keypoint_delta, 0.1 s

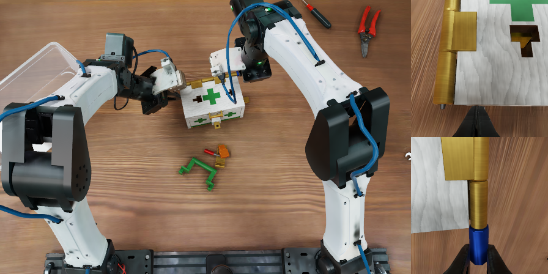R 105 693 398, -3 98 17, -20 -18 96, 13. L -76 729 343, 69 71 14, 20 0 -98, 0. Camera 786, 0 95 31, 100 0 0

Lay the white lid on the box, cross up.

R497506500497499501499501493
